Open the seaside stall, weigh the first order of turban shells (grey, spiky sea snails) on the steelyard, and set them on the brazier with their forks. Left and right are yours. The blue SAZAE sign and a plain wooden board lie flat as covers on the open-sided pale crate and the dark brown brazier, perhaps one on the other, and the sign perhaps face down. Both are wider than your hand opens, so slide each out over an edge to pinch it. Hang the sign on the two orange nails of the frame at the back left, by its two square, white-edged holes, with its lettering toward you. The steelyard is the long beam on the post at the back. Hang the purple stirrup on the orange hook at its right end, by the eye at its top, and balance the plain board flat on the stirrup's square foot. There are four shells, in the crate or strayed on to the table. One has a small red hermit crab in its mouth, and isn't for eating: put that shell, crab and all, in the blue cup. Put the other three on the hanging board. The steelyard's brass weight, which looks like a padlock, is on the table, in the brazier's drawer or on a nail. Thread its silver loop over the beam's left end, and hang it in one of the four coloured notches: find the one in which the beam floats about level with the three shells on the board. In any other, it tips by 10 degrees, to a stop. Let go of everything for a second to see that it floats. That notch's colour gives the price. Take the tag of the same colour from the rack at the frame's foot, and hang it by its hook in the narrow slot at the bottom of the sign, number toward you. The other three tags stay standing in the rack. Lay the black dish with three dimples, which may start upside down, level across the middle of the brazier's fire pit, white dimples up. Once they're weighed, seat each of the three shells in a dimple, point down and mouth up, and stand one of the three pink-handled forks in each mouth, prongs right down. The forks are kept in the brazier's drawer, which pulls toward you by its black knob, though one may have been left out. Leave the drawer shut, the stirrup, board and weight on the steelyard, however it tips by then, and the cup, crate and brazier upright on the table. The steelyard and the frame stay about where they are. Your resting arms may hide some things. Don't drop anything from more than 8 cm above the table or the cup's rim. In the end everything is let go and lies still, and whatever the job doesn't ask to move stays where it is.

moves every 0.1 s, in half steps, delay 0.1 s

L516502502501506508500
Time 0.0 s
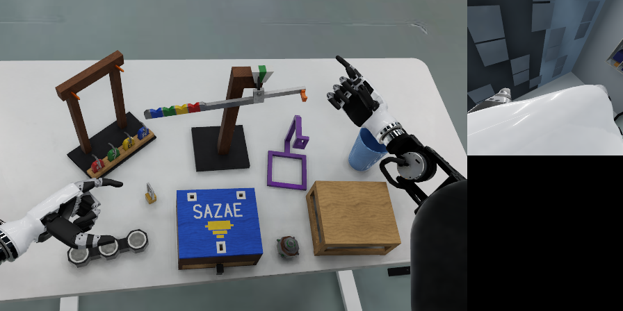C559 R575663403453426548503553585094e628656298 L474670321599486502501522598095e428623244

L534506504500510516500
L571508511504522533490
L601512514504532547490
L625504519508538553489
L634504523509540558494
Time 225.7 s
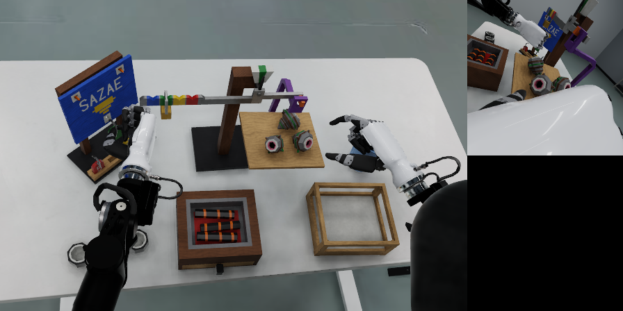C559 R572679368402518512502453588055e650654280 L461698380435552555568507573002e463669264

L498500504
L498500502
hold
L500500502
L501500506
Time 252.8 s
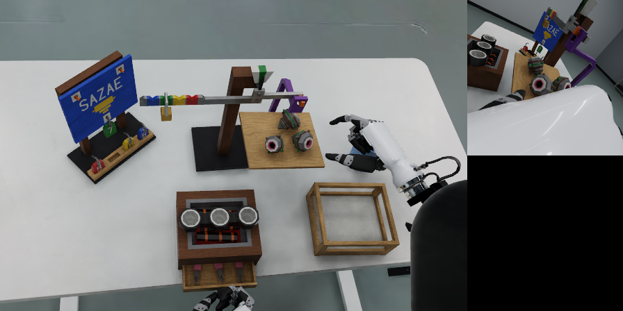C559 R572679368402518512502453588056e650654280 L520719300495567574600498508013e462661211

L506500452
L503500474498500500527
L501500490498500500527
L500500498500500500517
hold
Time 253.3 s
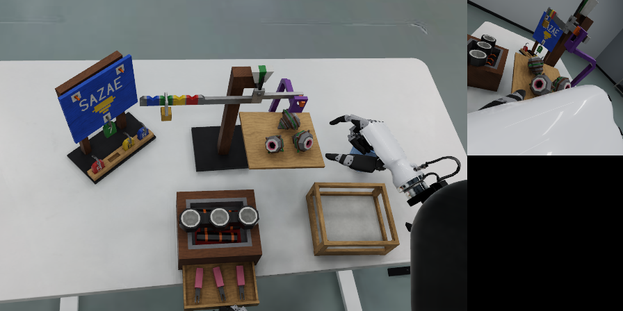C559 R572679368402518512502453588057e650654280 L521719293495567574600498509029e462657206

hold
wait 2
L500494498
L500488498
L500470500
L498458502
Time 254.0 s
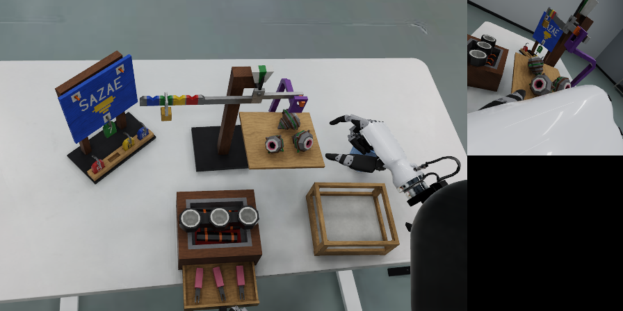C559 R572679368402518512502453588057e650654280 L521717292495568574600498508029e462656205

L498452502
L498454500
L498466500
L498478502
L498490502
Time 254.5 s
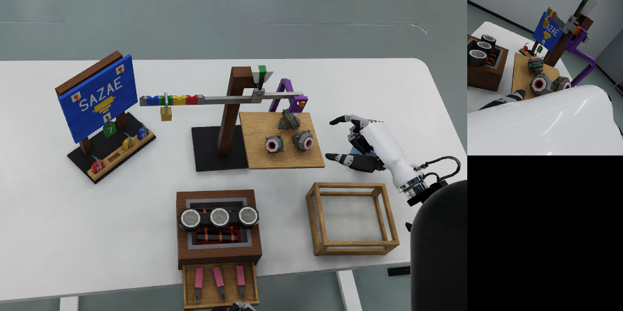C559 R572679368402518512502453588057e650654280 L521708292495567574600498508029e460652203

L498494502
hold
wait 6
R487504504495500509500
R477506509492498519500
R469506510491498523492
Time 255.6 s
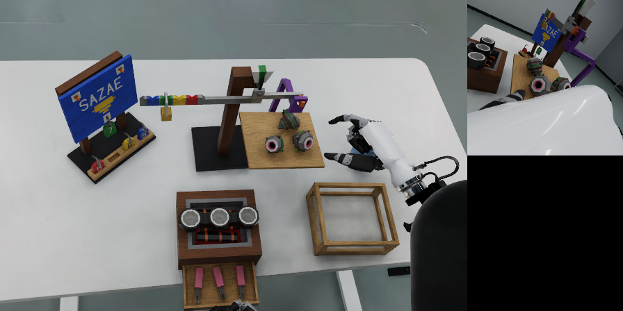C559 R570680368401513511504456590057e648656281 L521706293495567574600498508030e459651203

R468506512491500523492
R477504507494500513500e474528499
R490502503e487516494
hold
hold
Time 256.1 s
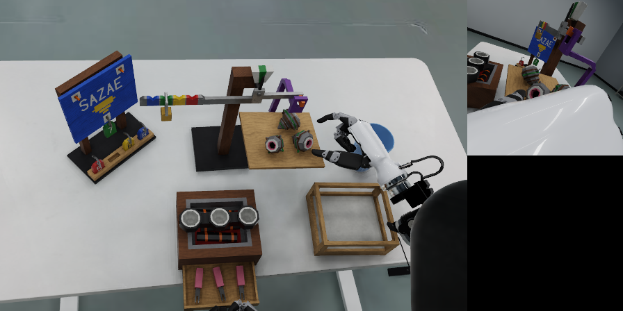C559 R566681370401503511509460591053e643661281 L521706293495567574600498508030e459651203

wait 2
R496506500
R490512501
R488512501
R486512500
R488510503
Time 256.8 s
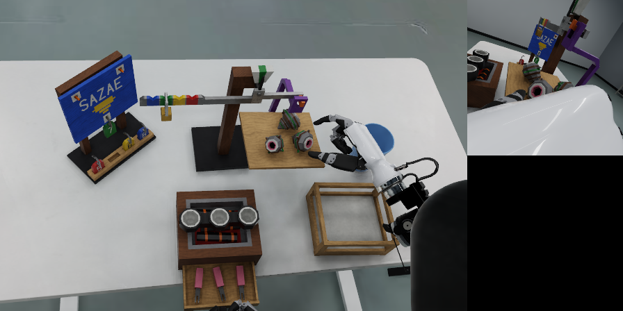C559 R564683370401503511509461592053e641662281 L521706293495567574600498508030e459651203

R488510503
R488508503e483518494
R488508501e483518492
R490510501
R492508501
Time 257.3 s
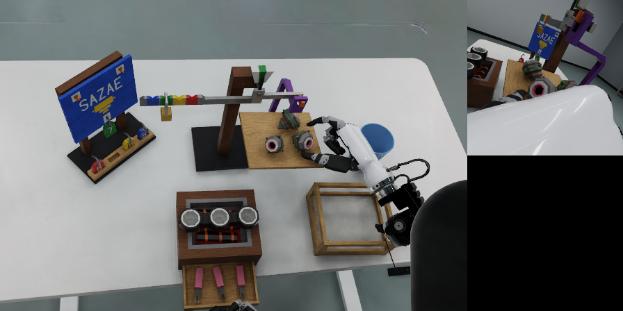C559 R561686371401503511509461592053e637665281 L521706293495567574600498508030e459651203

R494502499
hold
hold
hold
R498498500500500498460
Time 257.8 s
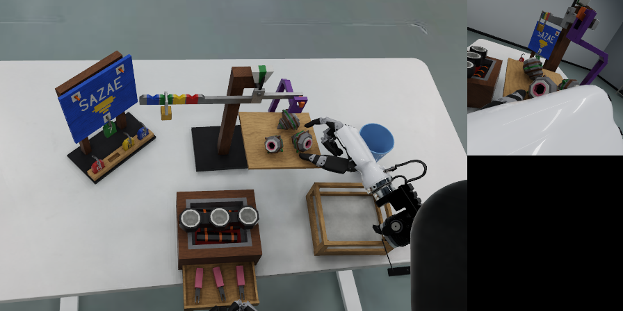C559 R561686371401503511509461592053e637666281 L521706293495567574600498508030e459651203

R498498500500500498460
R500498500502500500463
R502500500500500500463
R502502502498502500463
R502486500
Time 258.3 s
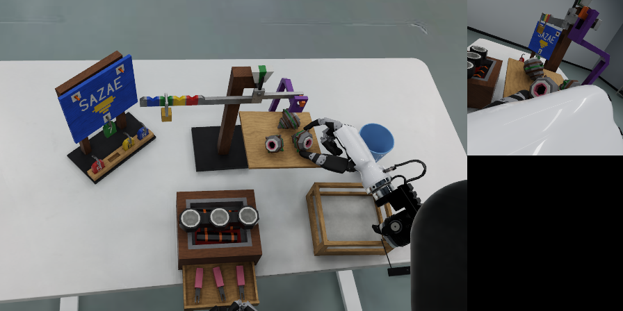C559 R561686371401504511509461592043e637665282 L521706293495567574600498508030e459651203

R500470500
R500450500
R500438500
R502446500
R502466500
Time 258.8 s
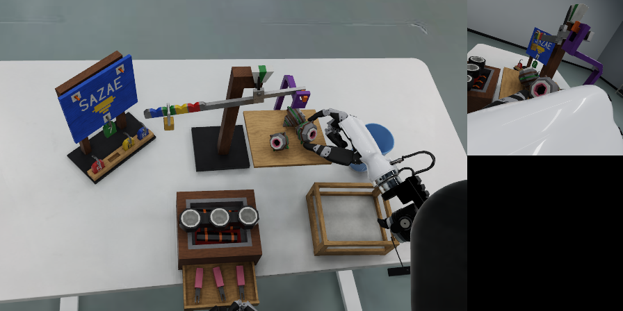C559 R560677370401504511509461592043e640662282 L521706293495567574600498508030e459651203

R502484502
R500492502
hold
hold
hold
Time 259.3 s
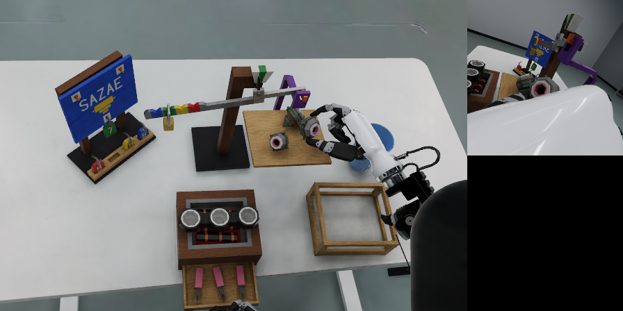C559 R561674371401504511509461592043e643660282 L521706293495567574600498508030e459651203

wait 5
R495490489500498498490
R493480479499496496490
R482456453495492489490
R474438432492490485490
R457434420490484481490
R451448419487482478490
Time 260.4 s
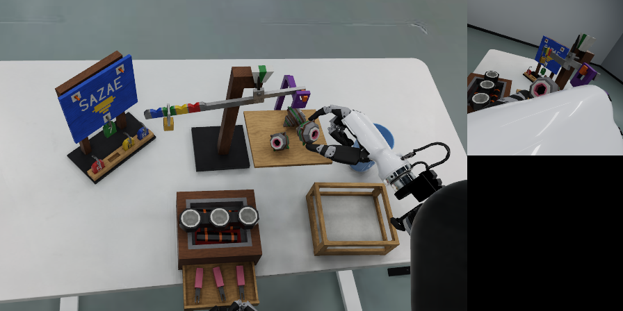C559 R555663358401514504499467595043e646654284 L521706293495567574600498508030e459651203

R435476423483478472490
R422502426482474466490
R408522430478470463490
R400532431476468463490
R397538435476468463490
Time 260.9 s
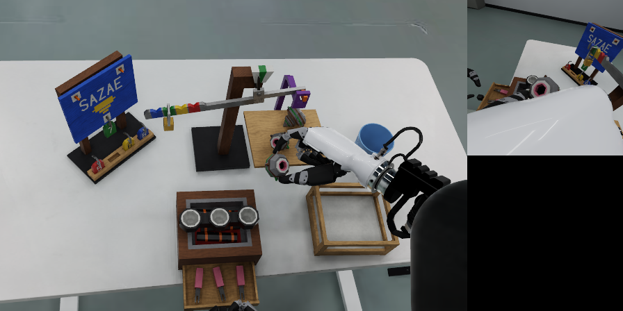C559 R539665341410539480474489596043e641645295 L521706293495567574600498508030e459651203

R397538435477468461490e398336608
R408540459483472458490e377370580
R405540468485470462490
R412558491482474470490
R423568519485480474490e368480508
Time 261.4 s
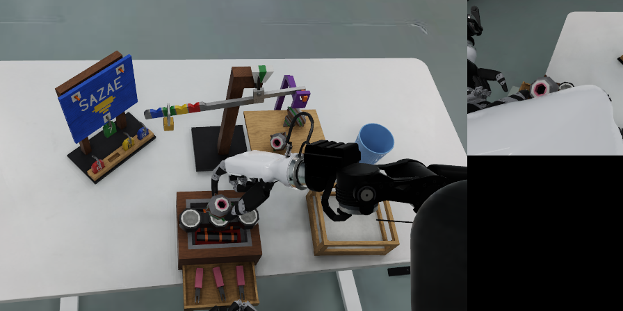C559 R516677329437557448451523584043e615624314 L521706293495567574600498508030e459651203

R450556526490488481490e401480500
R467532520495492489490
R483516508497496496490
R494508501
hold
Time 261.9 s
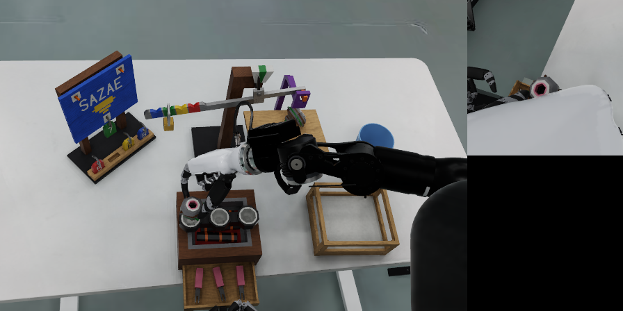C559 R506686332448560439448535578043e596622314 L521706293495567574600498508030e459651203

hold
hold
R500512502504500499490
R500522502508500497490
R500534498
R500540496
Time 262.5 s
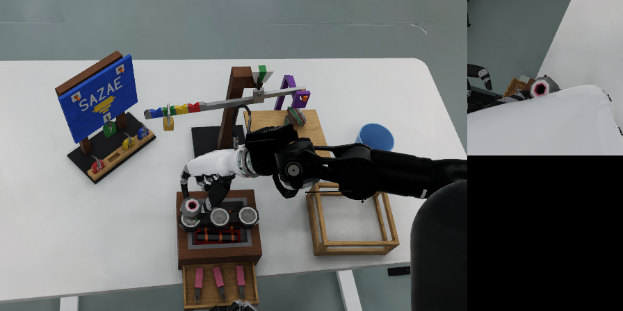C559 R506690333449563441448532579043e595623314 L521706293495567574600498508030e459651203

R500534498e492504499
R500524498e492496499
R500510500
hold
R498500502500502500514
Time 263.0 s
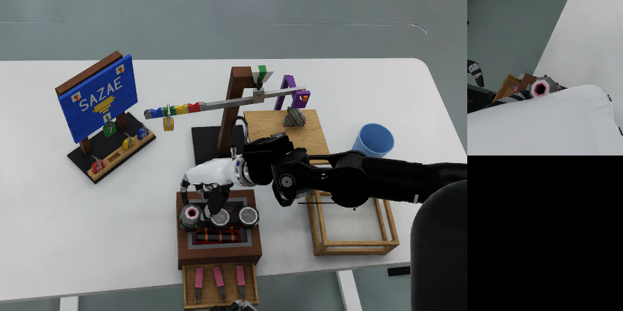C559 R506695333450563441448533579043e594624314 L521706293495567574600498508030e459651203

R498500500500500500508
R500500500500500500507
hold
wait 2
R500500500500500500505
R500500500500500500505
